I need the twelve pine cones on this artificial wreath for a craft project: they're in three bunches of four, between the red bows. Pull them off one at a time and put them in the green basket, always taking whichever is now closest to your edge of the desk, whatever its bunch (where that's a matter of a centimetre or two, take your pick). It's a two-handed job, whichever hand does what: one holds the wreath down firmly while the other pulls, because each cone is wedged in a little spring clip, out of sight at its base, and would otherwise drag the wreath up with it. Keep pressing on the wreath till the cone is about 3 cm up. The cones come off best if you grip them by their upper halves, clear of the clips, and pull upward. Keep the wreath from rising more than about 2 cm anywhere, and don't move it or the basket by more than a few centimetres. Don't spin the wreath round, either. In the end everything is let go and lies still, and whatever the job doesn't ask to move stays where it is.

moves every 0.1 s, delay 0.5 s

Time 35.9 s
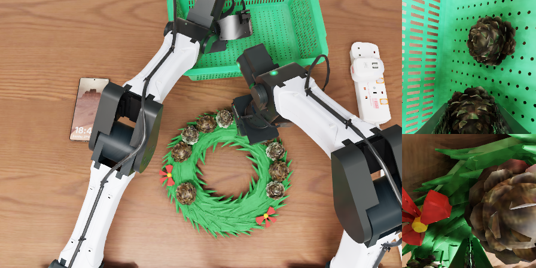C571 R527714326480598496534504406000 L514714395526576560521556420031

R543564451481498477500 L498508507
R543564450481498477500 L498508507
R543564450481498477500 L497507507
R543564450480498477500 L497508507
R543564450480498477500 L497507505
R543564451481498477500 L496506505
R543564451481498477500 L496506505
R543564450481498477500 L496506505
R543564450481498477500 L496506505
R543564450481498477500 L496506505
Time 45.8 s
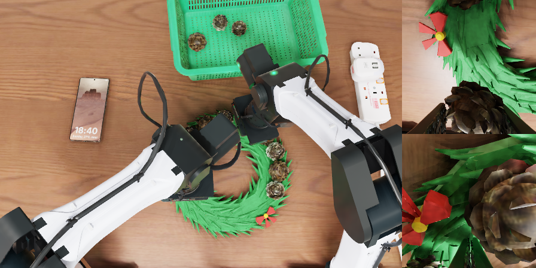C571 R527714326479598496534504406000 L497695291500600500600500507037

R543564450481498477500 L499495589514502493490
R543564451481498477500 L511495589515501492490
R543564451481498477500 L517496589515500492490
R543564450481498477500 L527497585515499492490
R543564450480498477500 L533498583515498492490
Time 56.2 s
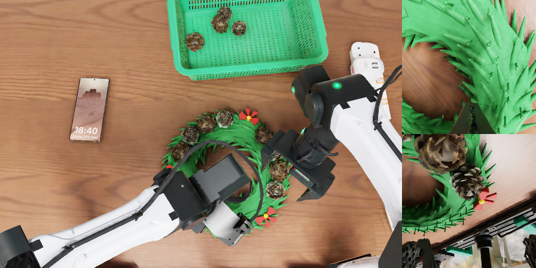C571 R543693292474591467576498435084 L510705286523596516438527426000

R500512499 L475530485492498512500
R500508500 L469535481490498515500
R500506500 L462542476488498518500
R500505501 L455549472486498521500
R500505501 L457545473487498520500
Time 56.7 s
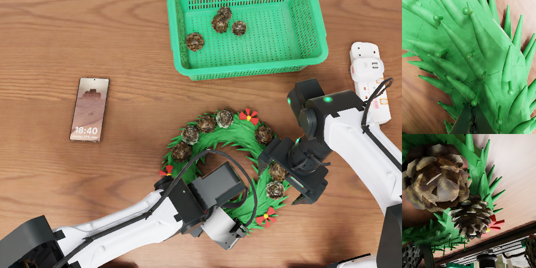C571 R544704292474591468576499435084 L508714285521597514437524426000

R500505501 L457545473487498520500
R499506501 L457545473487498520500
R499506501 L457545473487498520500
R500505501 L457545473487498520500
R500505501 L457545473487498520500
R500505501 L457545473487498520500
R500505501 L457545473487498520500
R500505501 L457545473487498520500
R499506501 L457545473487498520500
R499504501 L457545473487498520500
R500502501 L457545473487498520500
L457545473487498520500
R500502501 L457545473487498520500
R499502501 L457545473487498520500
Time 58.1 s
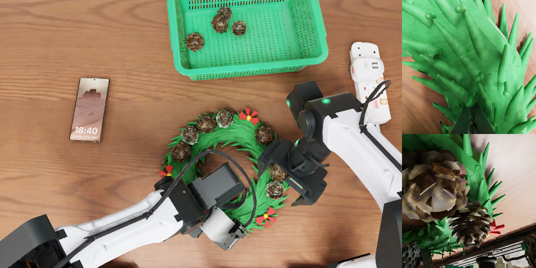C571 R544706292474591468576499435084 L508714285521597514437524426000

L457545473487498520500
L457545473487498520500
L457545473487498520500
L457545473487498520500
L457545473487498520500
L457545473487498520500
L457545473487498520500
L457545473487498520500
R500501501500500500486 L452548470486498522500
R500503501500500500486 L447552466484498524500
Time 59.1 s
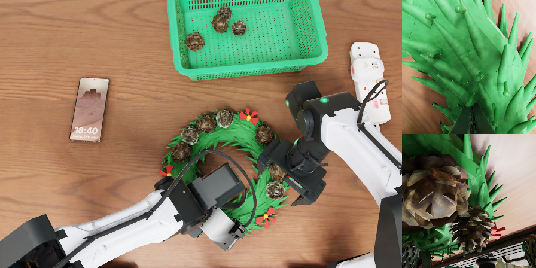C571 R544706292474591467576498435084 L508714285521597514437524426000

R500503501500500500460 L447552466484498524500
R500501500500500500460 L447552466484498524500
R500500499500500500460 L447552466484498524500
R500500499500500500467 L447552466484498524500
R499500500500500500470 L447552466484498524500
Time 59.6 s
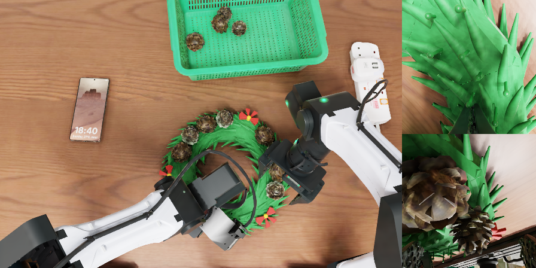C571 R544707292474591467575498434074 L508714285521597514437524426000

R499500500500500500470 L447552466484498524500
R499500500500500500470 L447552466484498524500
R497498500500500502490 L447552466484498524500
R495495501501500503490 L447552466484498524500
R494491501501501503490 L447551466484498524500
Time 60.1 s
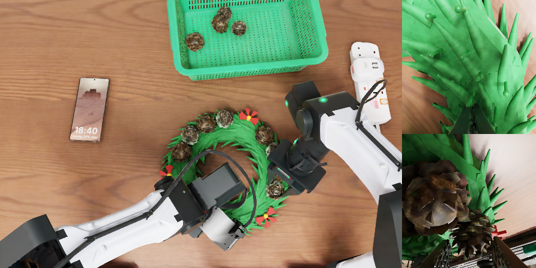C571 R544707293475591467575497434031 L508714285521597514437524426000

R494486501501501504490 L447552466484498524500
R493479503501501504490 L447552466484498524500
R493473503502500504490 L447552466484498524500
R493461503502500504490 L447551466484498524500
R493454505505499504490 L447551466484498524500
R496451519510496502490 L447552466484498524500
R498451529512493501490 L447551466484498524500
R501461551516487499490 L447552466484498524500
R506473568518482496490 L447552466484498524500
R511488580520477493490 L447552466484498524500
